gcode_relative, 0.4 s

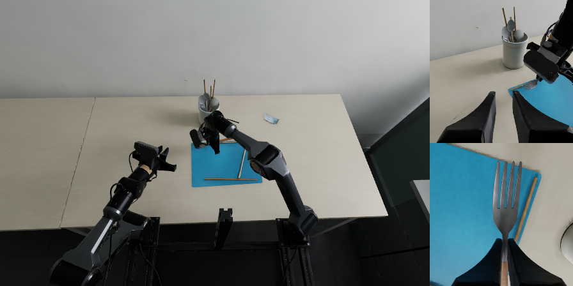R 378 37 85, 14 6 -99, 94 31 15, 6. L 247 214 246, 86 -31 -42, -34 -94 0, 18. Camera -188 39 1046, 51 -2 -86, 0 -100 2

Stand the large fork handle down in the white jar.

T1 G91 G1 X18.1 Y3.7 Z39.5 A9.8 B-4.4 C-11.4 S0.0
T2 G91 G1 X0.0 Y0.0 Z0.0 A0.0 B0.0 C0.0 S18.9
